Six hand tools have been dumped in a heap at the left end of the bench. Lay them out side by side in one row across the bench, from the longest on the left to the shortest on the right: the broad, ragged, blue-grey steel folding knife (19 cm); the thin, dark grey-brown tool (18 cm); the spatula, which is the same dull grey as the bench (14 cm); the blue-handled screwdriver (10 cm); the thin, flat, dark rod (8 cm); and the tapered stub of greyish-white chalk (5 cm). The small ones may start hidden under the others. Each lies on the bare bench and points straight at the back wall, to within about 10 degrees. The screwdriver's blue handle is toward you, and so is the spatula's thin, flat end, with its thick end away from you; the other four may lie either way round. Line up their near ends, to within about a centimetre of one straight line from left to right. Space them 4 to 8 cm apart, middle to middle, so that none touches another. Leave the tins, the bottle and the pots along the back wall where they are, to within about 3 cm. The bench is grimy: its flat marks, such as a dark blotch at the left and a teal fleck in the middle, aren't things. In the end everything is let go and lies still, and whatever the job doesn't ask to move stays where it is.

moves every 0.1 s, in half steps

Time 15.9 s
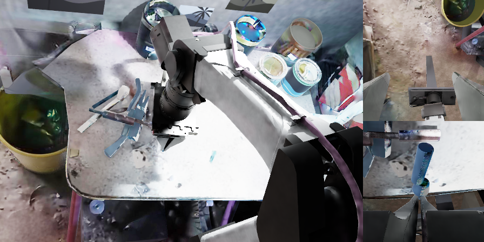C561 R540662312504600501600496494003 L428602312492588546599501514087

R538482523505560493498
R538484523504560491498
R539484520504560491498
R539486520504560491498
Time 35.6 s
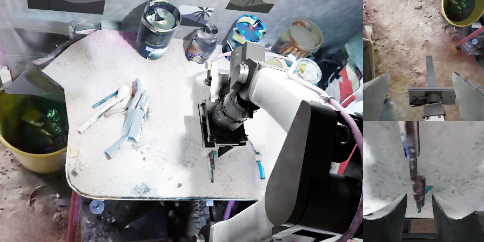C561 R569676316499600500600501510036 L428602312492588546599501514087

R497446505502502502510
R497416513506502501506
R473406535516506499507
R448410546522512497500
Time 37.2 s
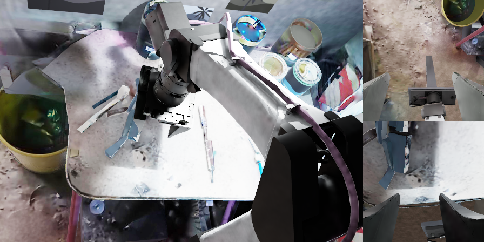C561 R534661320500600508599501489054 L428602312492588546599501514087

R457494528516522497500
R469500527516520497500
R476504523514518497500
R481506516509516496500
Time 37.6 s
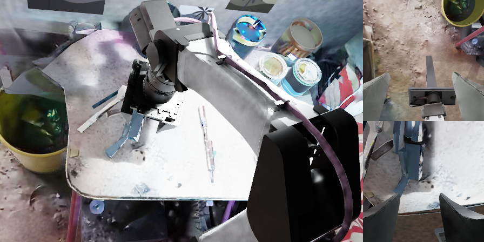C561 R529662323501599514598502481054 L428602312492588546599501514087

R484510512507514496500
R490512508507512494500
R495516505505512495500
R498518500505510493500
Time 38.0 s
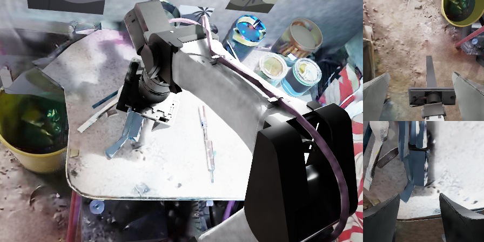C561 R528664324502599516597502477054 L428602312492588546599501514087

R500514500503508495500
R500506498503506495500
R498502500503504495500
R498500500503502495500
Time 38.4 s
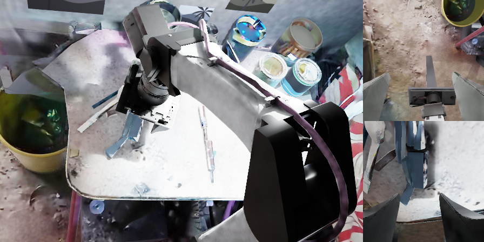C561 R528665324502599516597502475054 L428602312492588546599501514087

hold
R497508503
R495514503
R497528503
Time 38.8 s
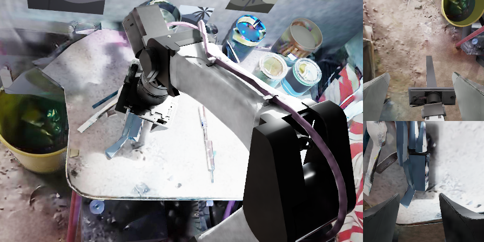C561 R528667325502598518597503475054 L428602312492588546599501514087

R498534502
R498536502499502494500
R500524500501502494500
R500518502
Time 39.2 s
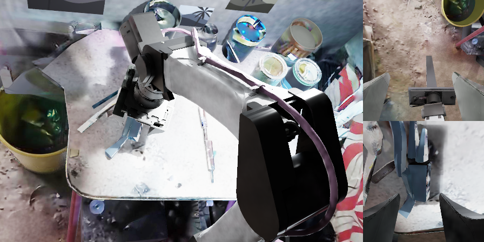C561 R527672325502599517597502475054 L428602312492588546599501514087

R500516502
R501518504
R502520502
R502518502
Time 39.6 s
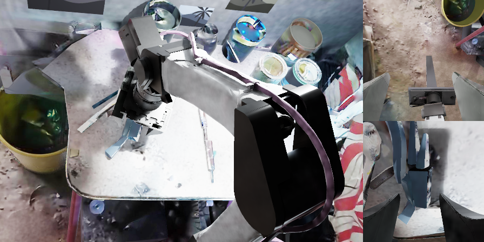C561 R527674326502598517597502475054 L428602312492588546599501514087

R502514502
R502512502
R502508502
R502506502
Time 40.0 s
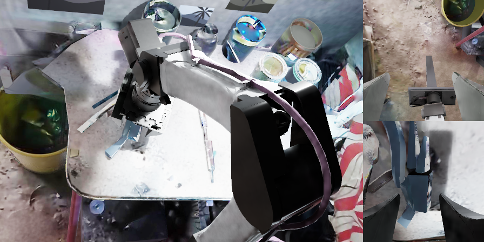C561 R527676326502599517597502475055 L428602312492588546599501514087

R502504502
R502502502
R502502502
R502502502
R502502502
R502502502
hold
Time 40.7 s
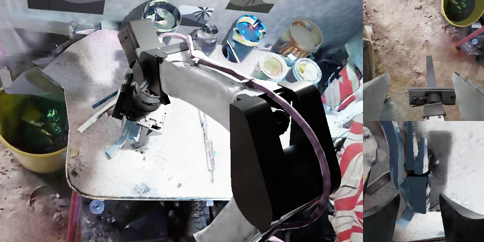C561 R528676326504598517597501474055 L428602312492588546599501514087

hold
hold
R498500500500500500460
R498500500500500500460
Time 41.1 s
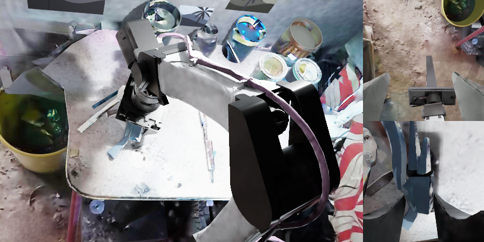C561 R528676326505598518597500474038 L428602312492588546599501514087

R500500500500500500463
R500500500500500500464
R500500500498500500464
R500500500498500500464
R498492500
R498486500
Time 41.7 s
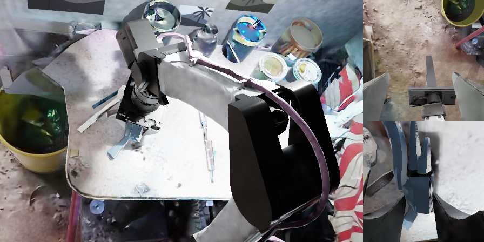C561 R528676326505598518597500474037 L428602312492588546599501514087

R498460502
R497436505
R503414516508494507490
R507398525514490509490
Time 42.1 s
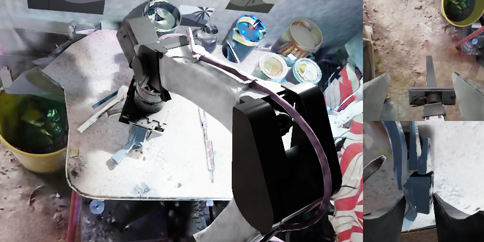C561 R530672322508599511597495475037 L428602312492588546599501514087

R535410519517478511490
R558432514515470511490
R558454504510470508490
R564482484503466505490
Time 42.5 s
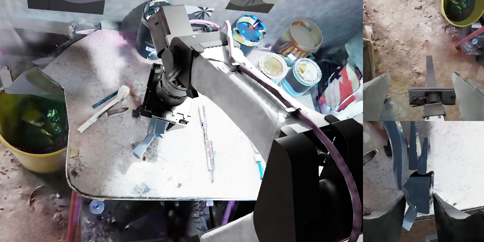C561 R538663323504598517599498483037 L428602312492588546599501514087

R569498477501462504490
R572502481501462506490
R565504486505458505490
R553508491506458507490
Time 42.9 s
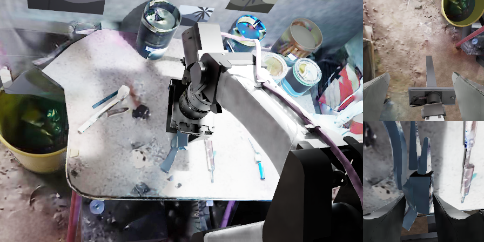C561 R550667319502599515600498497037 L428602312492588546599501514087

R541508491506462507490
R526512496506470507490
R515512501506478507490
R509512502506482507490
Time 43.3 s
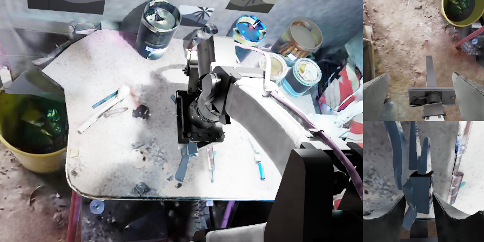C561 R555671318500599516600499509037 L428602312492588546599501514087

R504508501506488507490
R502508502503492505490
R500508502503494505490
R499510504503496505490
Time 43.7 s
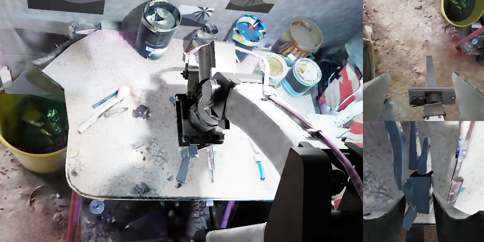C561 R555673318499598517599499513037 L428602312492588546599501514087

R500512500501496506490
R500508500499496506490
R498506500499498506490
R499504504501498506490
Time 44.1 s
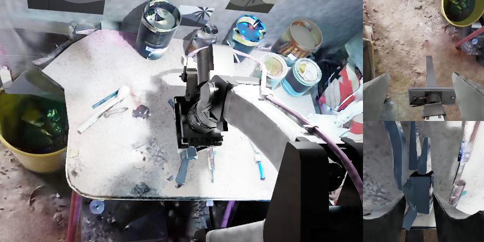C561 R556675318499599517599499513037 L428602312492588546599501514087

R498502502501498506490
R498500500501498506490
R498498502501498506490
R498498502501498506490
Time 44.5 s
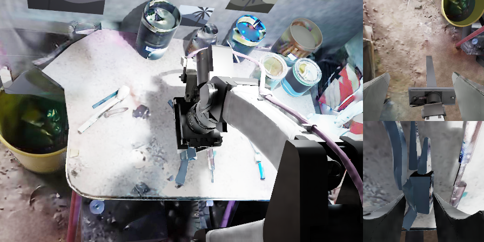C561 R556676318499599516599499513037 L428602312492588546599501514087

R498496502501498506490
R499496504501498506490
R499496504501498506490
R499496504501498506490
R499496504503498505490
R499496504503498505490
R499496504503498505490
R498496502
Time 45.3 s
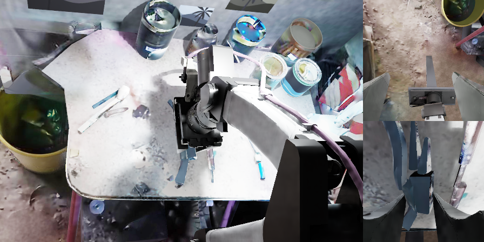C561 R556676318498599517599499513037 L428602312492588546599501514087

R498496502
R498496502
R498496502
R498496502501498504518
R498496502501498504518
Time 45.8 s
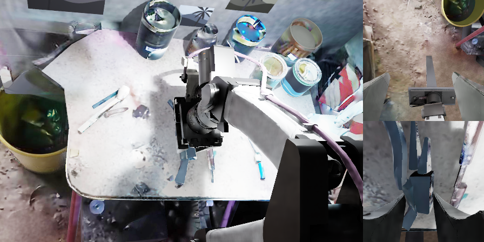C561 R555676318497599517599501514045 L428602312492588546599501514087

R498496502502498502516
R500496502
R500496502
R500496502
R500496502
R500484502502500502507
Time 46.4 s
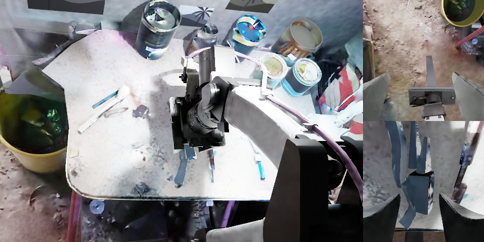C561 R555676318497599517599501514055 L428602312492588546599501514087

R500472502502500502507
R497442503502502502506
R494416511
R474410530509510502495
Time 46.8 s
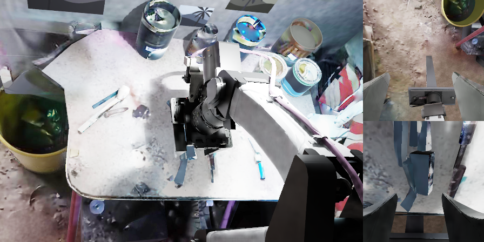C561 R556669315497599512599501514061 L428602312492588546599501514087

R455418540511518502494
R432446535506528501489
R417468532502538500493
R430484525500538498500
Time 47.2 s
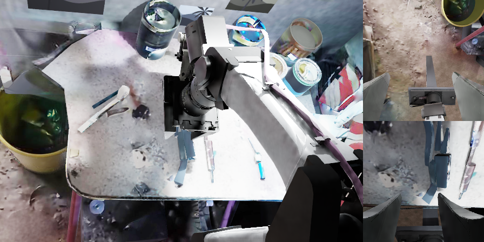C561 R545661319497599515600503505050 L428602312492588546599501514087

R429492523498544498493
R426490526499546496493
R430490525500542498495
R426490528502544498492
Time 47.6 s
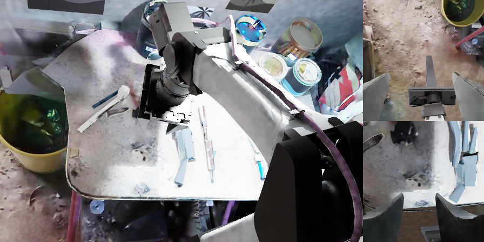C561 R534661322500599512599502488042 L428602312492588546599501514087

R422490527500546498492
R426492526500542498500
R424492527500544498493
R420492527502546498493
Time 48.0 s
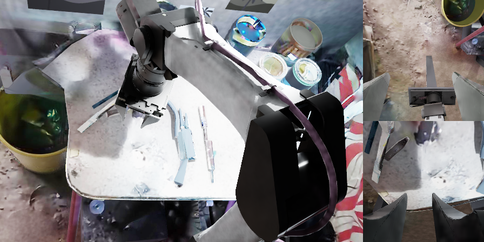C561 R523660324502600509595501470032 L428602312492588546599501514087

R424492527502540498500
R431500523502542498500
R443504520502540498500
R449508519502538498500
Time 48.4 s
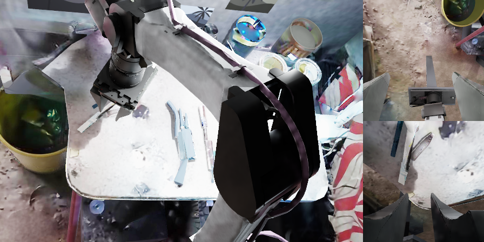C561 R513661326503600507589501454031 L428602312492588546599501514087

R463504516502530498500
R472510514502528498500
R480514512502526500500
R484518510502522498500
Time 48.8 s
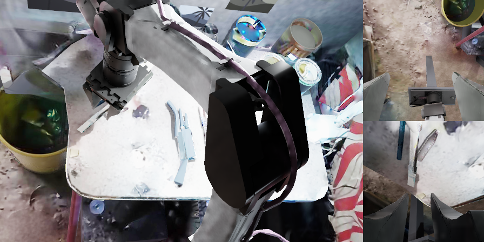C561 R510663328504600506582500443031 L428602312492588546599501514087

R485518505500520498500
R487520505500518498500
R488522503500516498500
R492526500498516498500
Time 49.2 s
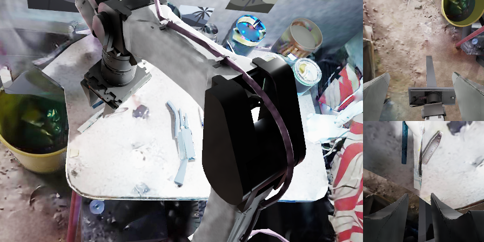C561 R509664329503600507577502436031 L428602312492588546599501514087

R495526495495514497500
R496524491495510497500
R498518492495506497500
R498514492497504497500
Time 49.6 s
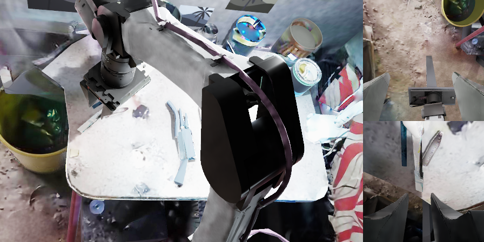C561 R509665329503600506575502433031 L428602312492588546599501514087

R499514494497504497500
R499514494497504495500
R499512494497504495500
R499512494
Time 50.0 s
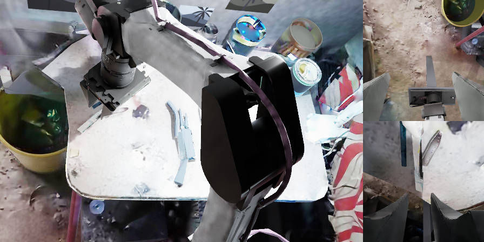C561 R509666329503600506574502433031 L428602312492588546599501514087

R499512496
R499512496
R499512496
R497512497
R497512497
R497508497
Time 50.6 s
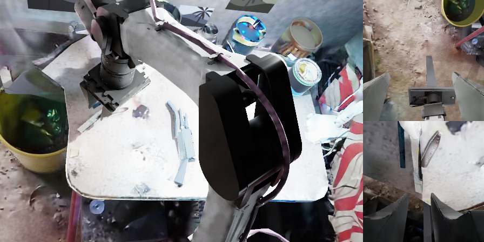C561 R509667329504600505573501432031 L428602312492588546599501514087

R496504499
R496504499
R496504499
R496504499
R496504499
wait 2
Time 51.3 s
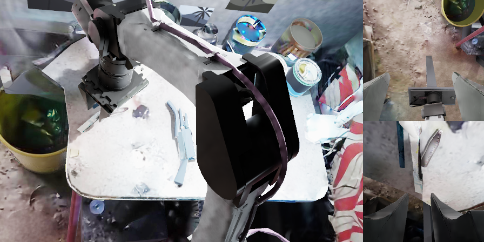C561 R508667328505600504573500432031 L428602312492588546599501514087

hold
R501496504
R500496502
R498496502
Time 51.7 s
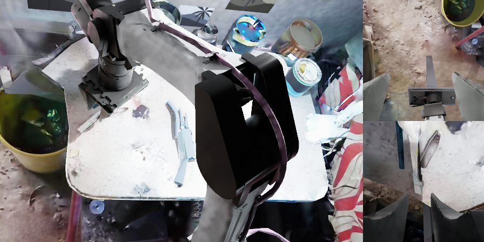C561 R508668328506600505573499432031 L428602312492588546599501514087

R498496502
R498502500
R498508500
R498522498
R501532496
R504538491
R509532486
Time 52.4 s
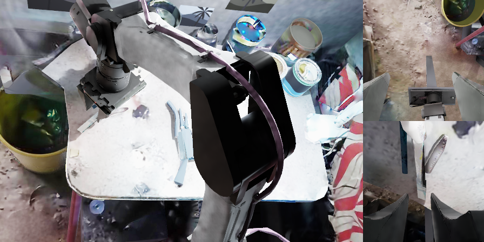C561 R508671329505600506573501432031 L428602312492588546599501514087

R508528488
R506526490
R508528490
R510528490
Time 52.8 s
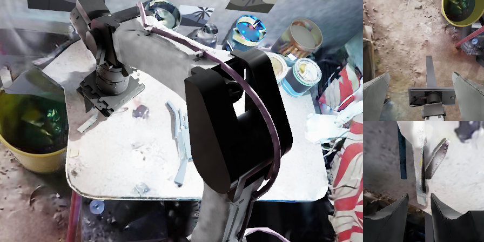C561 R508674329505600506573501432031 L428602312492588546599501514087

R510524490
R508520490
R508520490
R508518490
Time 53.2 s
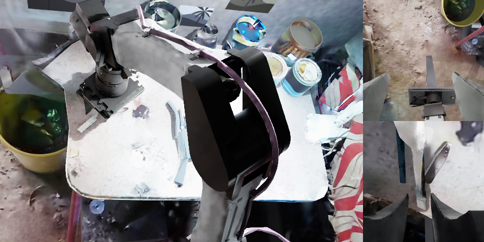C561 R508675329505600506573501432031 L428602312492588546599501514087

R510514490
R508512490
R509512492
R509512492
R509512492
R509510492
R509510492
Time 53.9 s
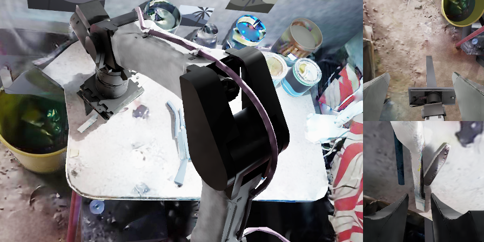C561 R508676329505600506573500432031 L428602312492588546599501514087

R509508492
R507508492
R507506494
R505506495
R505506495
R505506495
R505506495
R505506495
R505504497
R503502497
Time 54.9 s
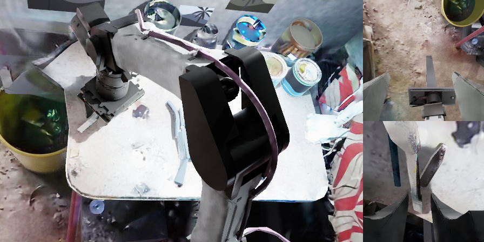C561 R508677328506600505573499432031 L428602312492588546599501514087

hold
hold
R502500500500498500470
R502500500500498500470
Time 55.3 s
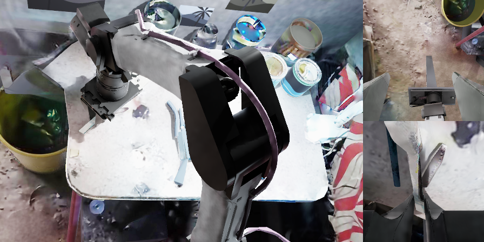C561 R508677328506600505573499432014 L428602312492588546599501514087

R502500500500500502488
R502500500500500502488
R502500500500500500488
R502492500
R502484500
R502460502
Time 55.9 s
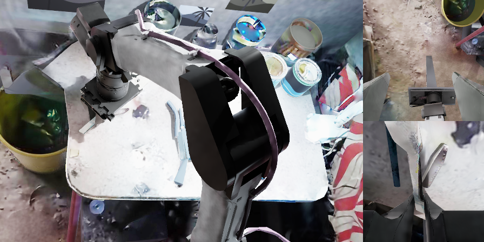C561 R509677327506600504573498432013 L428602312492588546599501514087

R501434504
R506410511505494505490
R511392522512490510490
R534404517515480511490
